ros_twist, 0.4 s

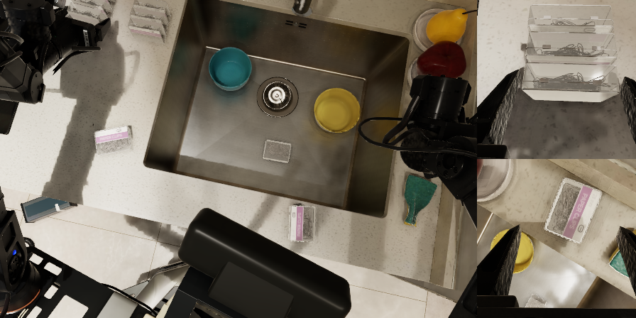R 517 -220 295, 47 -37 -80, -70 -70 -9, 80. L 455 493 246, 80 17 -58, 20 -98 -2, 83. Camera 241 33 903, 14 7 -99, 45 -89 0

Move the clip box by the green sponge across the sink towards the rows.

right_twist: {linear: {x: 0.009, y: -0.018, z: -0.008}, angular: {x: -0.33, y: -0.10, z: -0.25}}
right_gripper: {position: 0.080}
left_twist: {linear: {x: -0.076, y: -0.017, z: 0.052}, angular: {x: 0.00, y: 0.01, z: 0.00}}
left_gripper: {position: 0.084}
